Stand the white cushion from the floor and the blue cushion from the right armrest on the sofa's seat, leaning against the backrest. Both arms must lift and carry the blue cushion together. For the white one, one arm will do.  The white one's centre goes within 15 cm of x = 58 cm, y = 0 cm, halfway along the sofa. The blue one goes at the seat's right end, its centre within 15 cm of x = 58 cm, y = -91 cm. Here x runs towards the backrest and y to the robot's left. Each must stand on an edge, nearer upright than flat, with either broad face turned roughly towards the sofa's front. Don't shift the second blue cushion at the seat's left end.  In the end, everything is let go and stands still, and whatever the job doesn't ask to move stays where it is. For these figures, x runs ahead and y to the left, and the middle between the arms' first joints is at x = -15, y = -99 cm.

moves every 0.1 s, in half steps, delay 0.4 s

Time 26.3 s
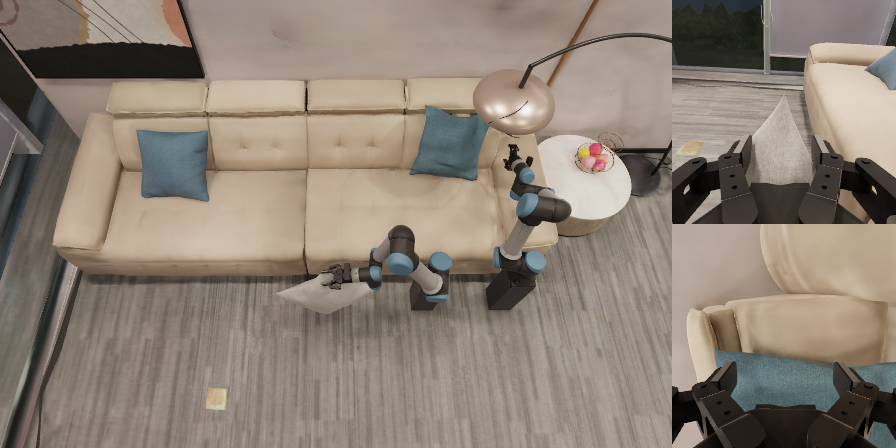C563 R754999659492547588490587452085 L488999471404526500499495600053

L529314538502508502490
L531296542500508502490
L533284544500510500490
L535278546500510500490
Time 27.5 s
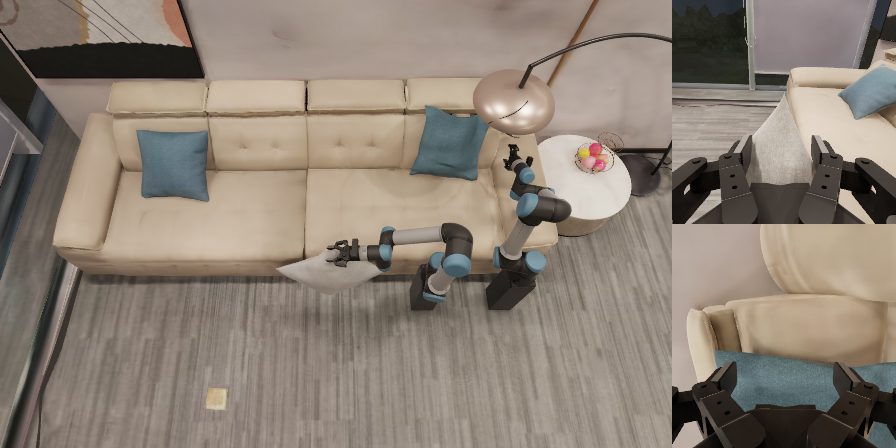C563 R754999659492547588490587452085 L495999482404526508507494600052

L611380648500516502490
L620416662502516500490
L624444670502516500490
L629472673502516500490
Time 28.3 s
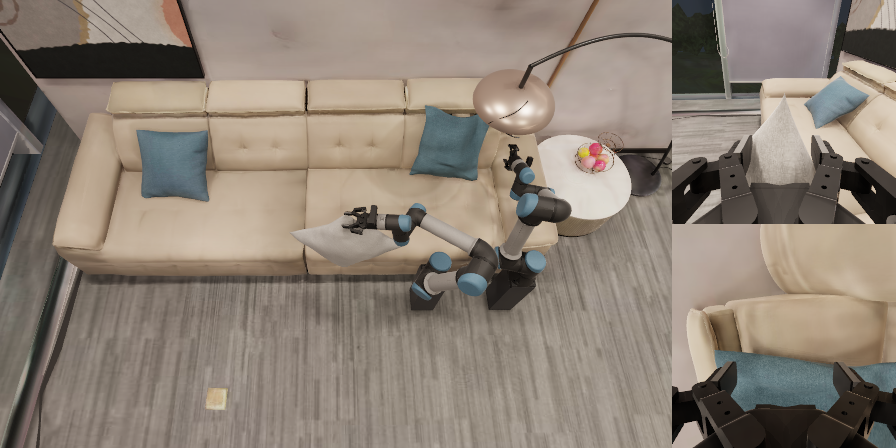C563 R754999659492547588490587452085 L515996509405525518517494598052

L621518674500514502490
L602528663500510502490
L585534656500508502490
L554542644
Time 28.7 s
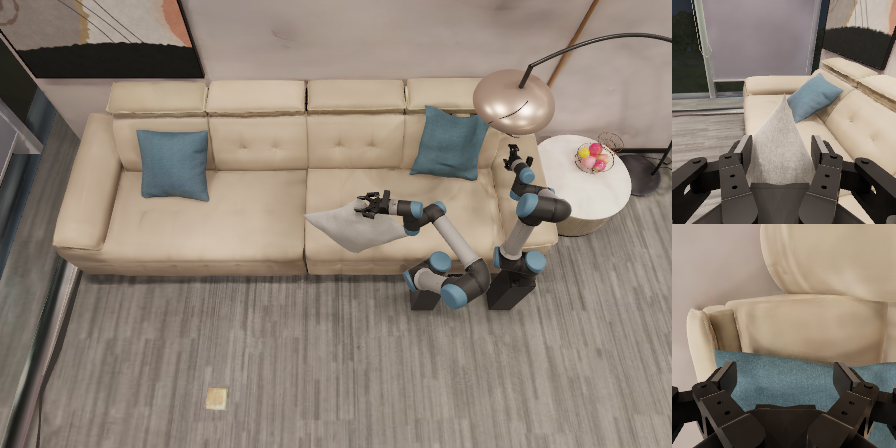C563 R754999659492547588490587452085 L532995533407525525524494597052

L532546638500502498490
L493544629498498494490
L463538621495494490490
L434530611493492488490
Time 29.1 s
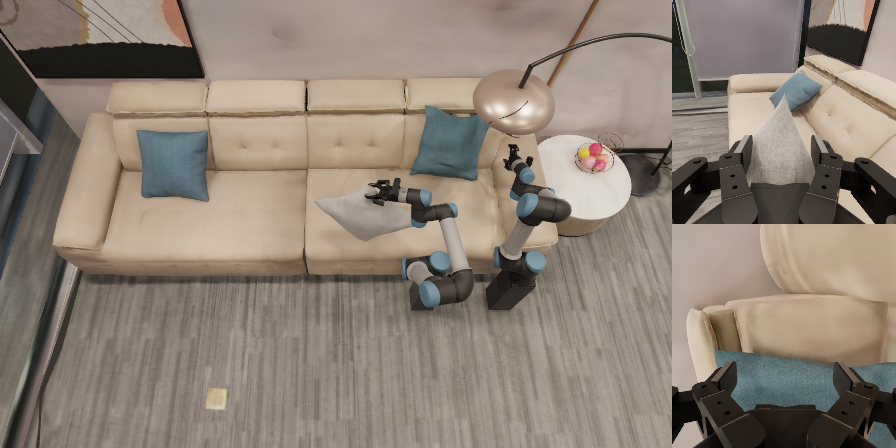C563 R754999659492547588490587452085 L545998553408525529529494596052

L413526604493490486490
L390524594493488482490
L374526587491486481490
L353528575490484477490
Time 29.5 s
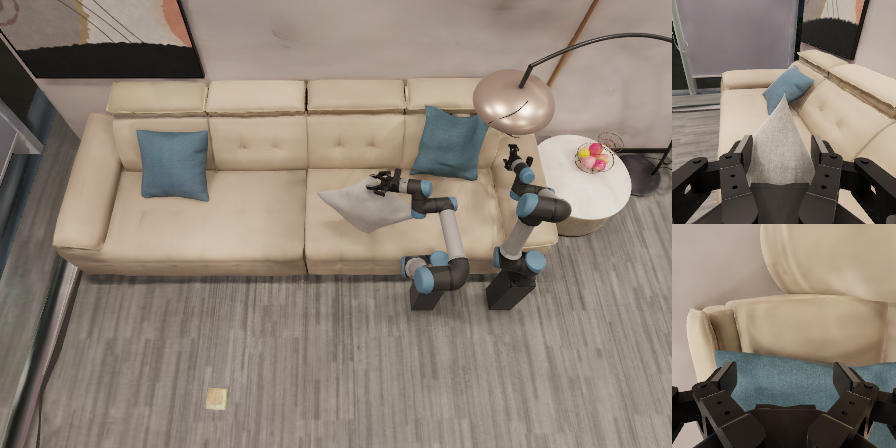C563 R754999659492547588490587452085 L546999567408527529529495596052

L338530564490482473490
L327536552490482471490
L323540545490480469490
L320546539490480469490
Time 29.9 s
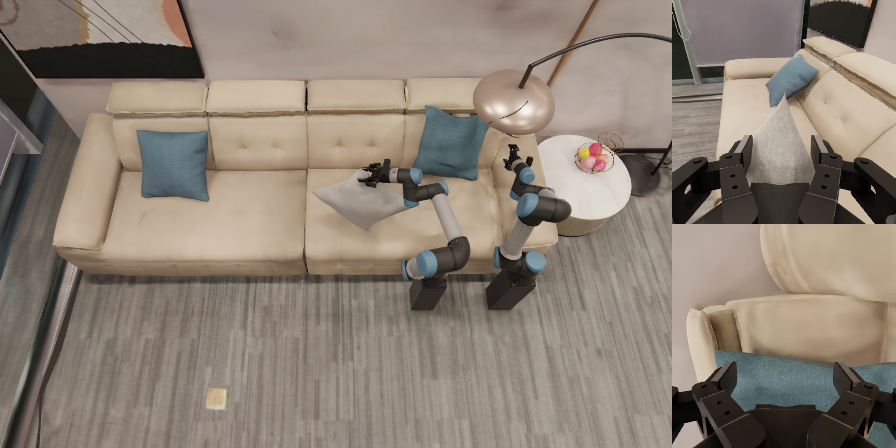C563 R754999659492547588490587452085 L534999581409534523523496597051

L320552533490478469490
L319558527490478467490
L319564523490478467490
L321572517490478467490
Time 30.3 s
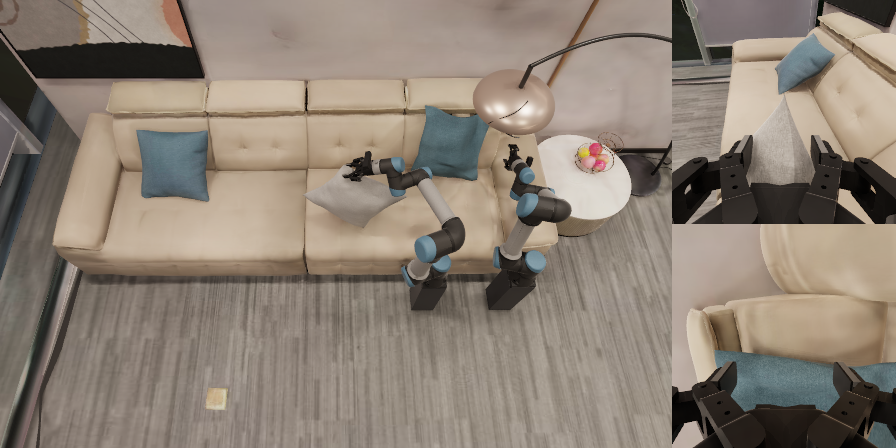C563 R754999659492547588490587452085 L517999587412544516517499599051

L325578515490478467490
L328584508490478467490
L330590504490478467490
L337594498490478467490
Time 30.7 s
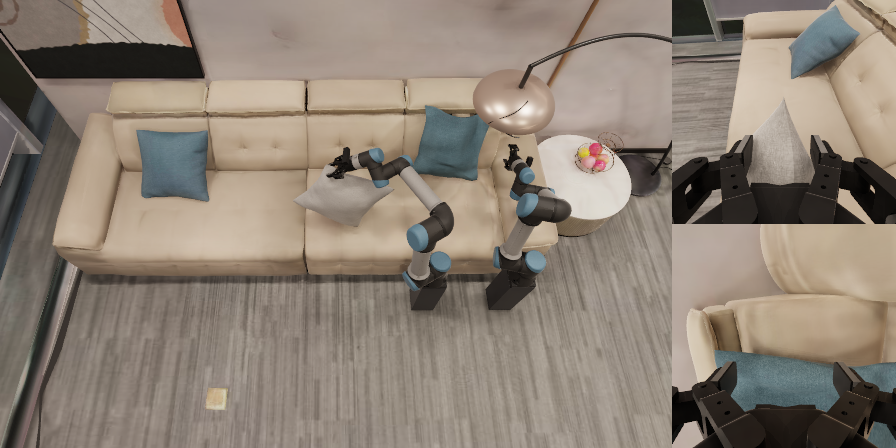C563 R754999659492547588490587452085 L493999591419558505507502600051

L343598493488478467490
L355598488490480469490
L365598486490480471490
L380592482490482473490
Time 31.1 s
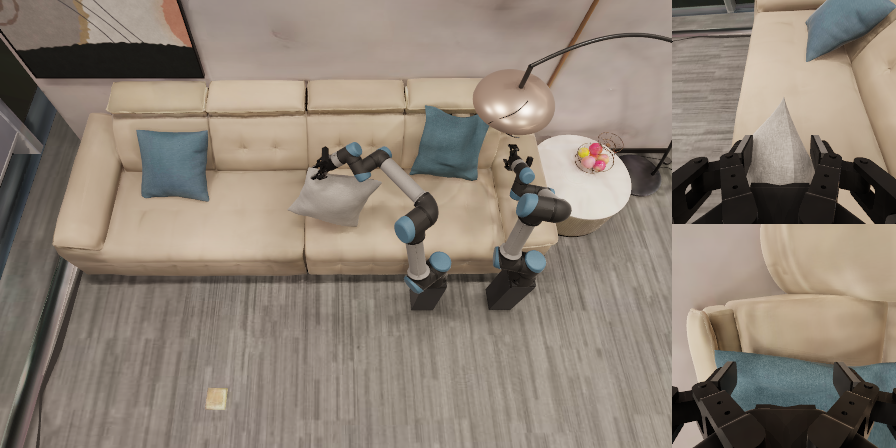C563 R754999659492547588490587452085 L472999592428569495499506600051

L395586483492484474490
L415572484493486480490
L433560487495490484490
L455544491495492490490
